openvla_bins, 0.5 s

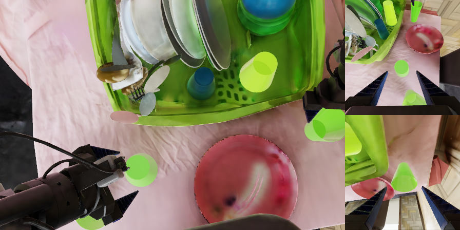R 335 10 871, -1 43 90, 100 5 -1, 98. L -94 115 831, 62 -17 77, 45 88 -16, 84. Camera 974, 0 -18 -98

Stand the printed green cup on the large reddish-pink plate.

128 134 146 128 129 128 144 128 128 128 128 128 128 206
